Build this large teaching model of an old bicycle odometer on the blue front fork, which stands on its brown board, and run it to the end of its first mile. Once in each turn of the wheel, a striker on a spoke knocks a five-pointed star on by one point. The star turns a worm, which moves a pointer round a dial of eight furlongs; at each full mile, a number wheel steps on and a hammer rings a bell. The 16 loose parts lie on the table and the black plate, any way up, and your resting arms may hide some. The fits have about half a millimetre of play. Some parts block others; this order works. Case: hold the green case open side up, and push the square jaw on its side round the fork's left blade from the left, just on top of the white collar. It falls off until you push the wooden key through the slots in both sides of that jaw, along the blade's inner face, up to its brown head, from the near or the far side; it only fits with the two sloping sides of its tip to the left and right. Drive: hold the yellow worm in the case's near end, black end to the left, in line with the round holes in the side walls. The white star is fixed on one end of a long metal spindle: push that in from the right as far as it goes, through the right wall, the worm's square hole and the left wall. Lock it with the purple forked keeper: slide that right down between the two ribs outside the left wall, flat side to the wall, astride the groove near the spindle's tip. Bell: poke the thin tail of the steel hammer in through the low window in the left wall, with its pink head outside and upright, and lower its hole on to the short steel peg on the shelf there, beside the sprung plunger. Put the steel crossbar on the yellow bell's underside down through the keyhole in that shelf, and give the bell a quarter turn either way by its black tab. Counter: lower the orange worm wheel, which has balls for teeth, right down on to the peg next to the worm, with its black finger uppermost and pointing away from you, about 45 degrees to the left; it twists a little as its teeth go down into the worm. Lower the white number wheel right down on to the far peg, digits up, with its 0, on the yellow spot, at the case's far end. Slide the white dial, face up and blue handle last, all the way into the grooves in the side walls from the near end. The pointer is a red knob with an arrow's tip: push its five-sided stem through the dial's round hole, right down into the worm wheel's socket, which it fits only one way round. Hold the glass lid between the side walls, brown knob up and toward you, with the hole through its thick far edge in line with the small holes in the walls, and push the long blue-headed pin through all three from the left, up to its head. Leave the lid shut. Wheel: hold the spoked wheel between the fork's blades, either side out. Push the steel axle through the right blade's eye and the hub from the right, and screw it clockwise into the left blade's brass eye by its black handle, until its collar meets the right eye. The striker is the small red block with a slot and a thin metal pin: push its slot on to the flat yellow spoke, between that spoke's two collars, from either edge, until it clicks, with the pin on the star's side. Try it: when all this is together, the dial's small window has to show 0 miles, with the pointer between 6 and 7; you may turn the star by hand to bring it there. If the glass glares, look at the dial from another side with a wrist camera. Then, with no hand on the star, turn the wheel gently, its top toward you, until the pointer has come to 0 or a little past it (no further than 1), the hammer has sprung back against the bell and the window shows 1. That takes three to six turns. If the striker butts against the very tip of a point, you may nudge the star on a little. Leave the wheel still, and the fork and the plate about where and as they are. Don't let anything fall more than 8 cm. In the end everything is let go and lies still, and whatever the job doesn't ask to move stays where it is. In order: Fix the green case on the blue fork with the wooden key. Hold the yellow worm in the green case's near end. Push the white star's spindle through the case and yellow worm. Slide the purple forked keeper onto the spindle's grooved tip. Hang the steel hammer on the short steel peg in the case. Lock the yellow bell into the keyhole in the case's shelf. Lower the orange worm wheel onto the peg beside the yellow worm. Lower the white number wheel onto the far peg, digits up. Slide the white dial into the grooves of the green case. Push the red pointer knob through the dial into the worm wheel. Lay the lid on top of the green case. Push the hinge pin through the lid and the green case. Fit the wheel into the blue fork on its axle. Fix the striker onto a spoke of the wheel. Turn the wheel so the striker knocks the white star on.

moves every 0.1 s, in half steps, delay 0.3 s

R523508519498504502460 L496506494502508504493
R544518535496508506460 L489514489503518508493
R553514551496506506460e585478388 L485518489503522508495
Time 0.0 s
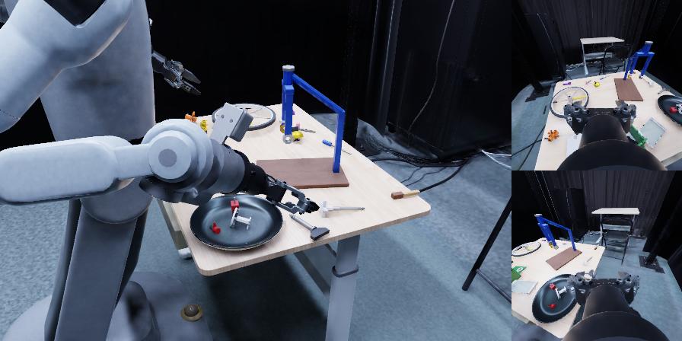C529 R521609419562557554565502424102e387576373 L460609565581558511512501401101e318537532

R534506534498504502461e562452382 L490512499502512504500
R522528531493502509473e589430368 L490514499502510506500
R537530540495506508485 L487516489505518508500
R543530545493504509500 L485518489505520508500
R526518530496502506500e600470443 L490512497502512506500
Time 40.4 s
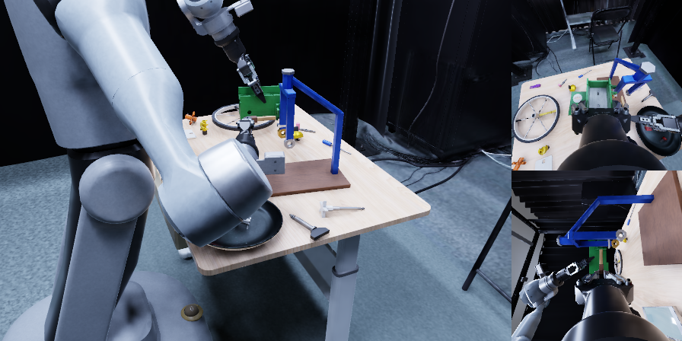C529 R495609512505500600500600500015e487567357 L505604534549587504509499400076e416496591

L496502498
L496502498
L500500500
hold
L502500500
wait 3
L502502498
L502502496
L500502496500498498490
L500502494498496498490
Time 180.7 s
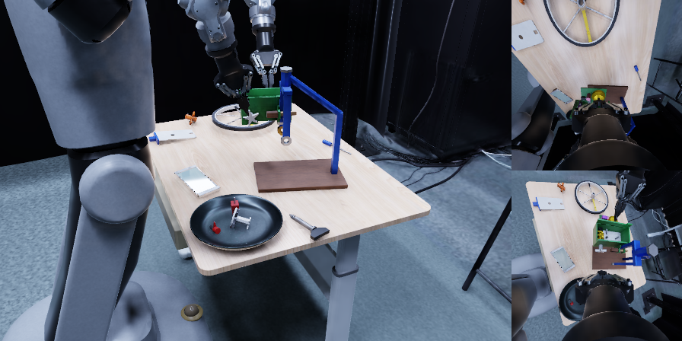C529 R496602498529593523594468509000e507466428 L509609552510586450598499517007e430489584

L498500498498466500494
L498500498500466500494
L498500498500466500494
L498500498500466500494e470492502
L498500498500464500494e472492502
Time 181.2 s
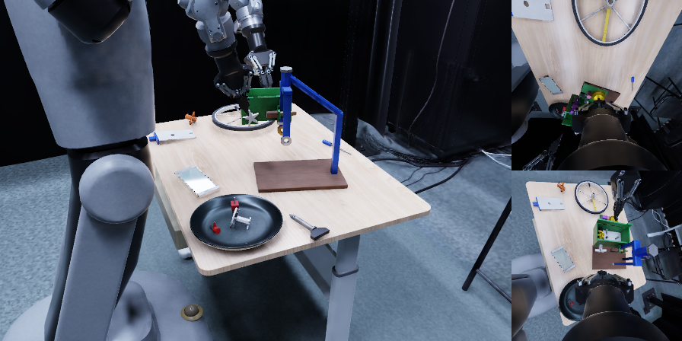C529 R496602498529593523594468509000e507466428 L509609552525586455588500548007e420488587

L498500498500466500494
L498500498500466500494
L498500498500466502494
L498500498500466500494
L498500498500466500494
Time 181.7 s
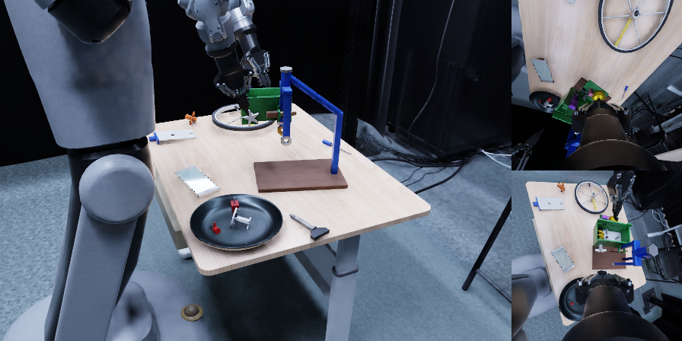C529 R496602498529593523594468509000e507466428 L509609552538586466567500574007e412487588

L498500498500466500494
L498500498500466500494
L498500498500466500494
L498500498500466500494
L498500498500466502494
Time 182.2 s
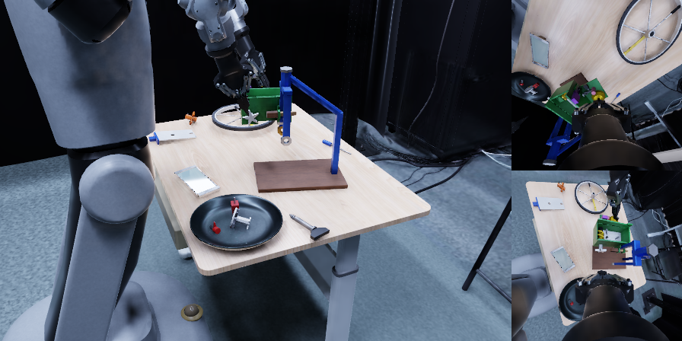C529 R496602498529593523594468509000e507466428 L509609552547586480539501592007e406489590

L498502498500466502494e516496497
L500500498500468500494
L500500498500468500494
L500500500500466500494
L500500500500482500494
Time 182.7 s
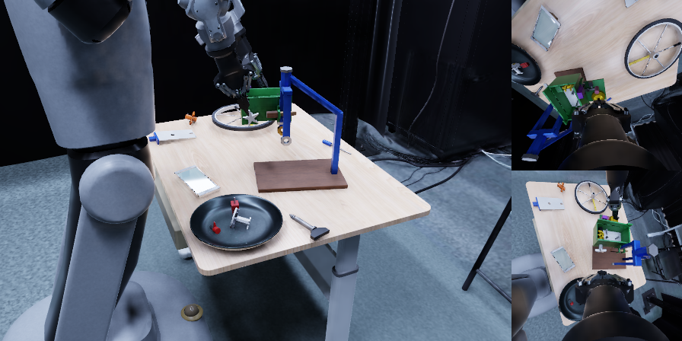C529 R496602498529593523594468509000e507466428 L509609552550586496506501600007e407490590

L500500498
hold
hold
L500500500500500500514
L500500500500500500512
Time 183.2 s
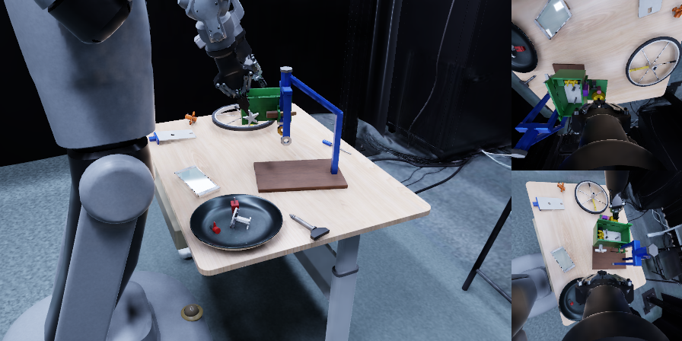C529 R496602498529593523594468509000e507466428 L509609552550587505489501599007e411490590

L500502500500500500509
hold
hold
hold
hold
hold
